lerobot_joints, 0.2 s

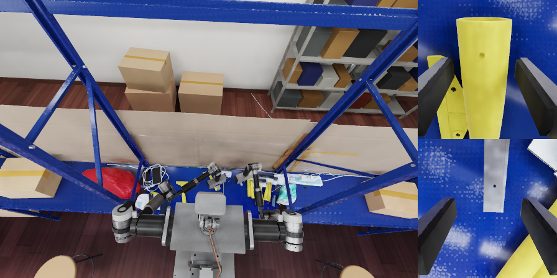R joints 116 -86 -100 -95 9 120 -14, 398 -270 48, -1 0 -100, 42 -91 -1, 42. L joints 42 107 143 62 -30 -104 -84, 358 -60 23, -1 0 -100, -45 89 0, 39. Camera -87 15 1464, 53 0 -85, 4 -100 2
{"right_j1.pos": 115.5, "right_j2.pos": -85.8, "right_j3.pos": -99.5, "right_j4.pos": -94.7, "right_j5.pos": 9.2, "right_j6.pos": 119.8, "right_j7.pos": -13.5, "right_grip.pos": 51, "left_j1.pos": 41.9, "left_j2.pos": 106.8, "left_j3.pos": 142.7, "left_j4.pos": 61.8, "left_j5.pos": -29.7, "left_j6.pos": -103.5, "left_j7.pos": -83.6, "left_grip.pos": 48}

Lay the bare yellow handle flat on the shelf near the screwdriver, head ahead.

{"right_j1.pos": 115.5, "right_j2.pos": -85.8, "right_j3.pos": -99.5, "right_j4.pos": -94.7, "right_j5.pos": 9.2, "right_j6.pos": 119.8, "right_j7.pos": -13.5, "right_grip.pos": 51, "left_j1.pos": 41.9, "left_j2.pos": 106.8, "left_j3.pos": 142.7, "left_j4.pos": 61.8, "left_j5.pos": -29.7, "left_j6.pos": -103.5, "left_j7.pos": -83.6, "left_grip.pos": 32}
